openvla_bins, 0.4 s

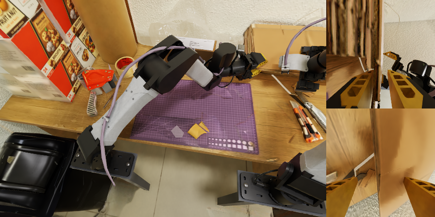R 501 -132 613, 18 8 98, 16 -99 5, 94. L 376 -169 634, 99 -16 7, -3 -54 -84, 25. Camera 581, -9 -51 -85

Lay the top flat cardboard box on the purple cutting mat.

128 126 126 128 128 128 255 128 130 132 127 126 127 0
